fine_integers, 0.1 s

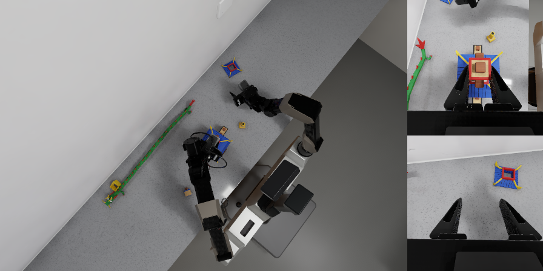R 470 -304 111, 82 -15 -55, -17 -98 1, 65. L 366 -7 232, 10 -75 -65, -99 -13 0, 31. Camera 294 142 1303, 11 -12 -99, -75 -67 0
46993,-30428,11054,26803,-2285,14462,6510,36605,-701,23198,18344,-16083,8464,3118

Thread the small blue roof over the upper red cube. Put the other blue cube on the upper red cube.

51178,-36104,8749,26276,-3206,14616,6518,36598,-689,23187,18349,-16081,8455,0
